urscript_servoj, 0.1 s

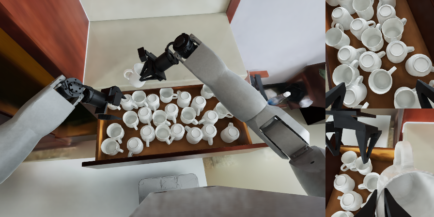R joints -33 -20 42 87 -2 -28 71, 551 97 345, -14 80 -59, 99 13 -7, 9. L joints 18 58 -40 -105 3 5 66, 457 197 277, -5 -61 -79, -95 26 -14, 88. Torso joints -44. Base. Head -6 66. Camera 166 53 897, 40 -4 -92, -10 -99 0
servoj([-0.5678, -0.3533, 0.7412, 1.5168, -0.0418, -0.4906, 1.2404]) # right
rq_move(230) # right
servoj([0.3222, 1.0191, -0.7020, -1.8348, 0.0579, 0.0865, 1.1455]) # left
rq_move(5) # left
set_torso([-0.044])
set_base([0.000, 0.000, 0.0000])
set_head([-0.0989, 1.1531])

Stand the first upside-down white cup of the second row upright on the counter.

servoj([-0.6702, -0.3380, 0.8123, 1.4629, 0.0257, -0.5227, 1.2829]) # right
rq_move(255) # right
servoj([0.3910, 0.9707, -0.7669, -1.8383, -0.0679, 0.1477, 1.1939]) # left
rq_move(0) # left
set_head([-0.0989, 1.1557])
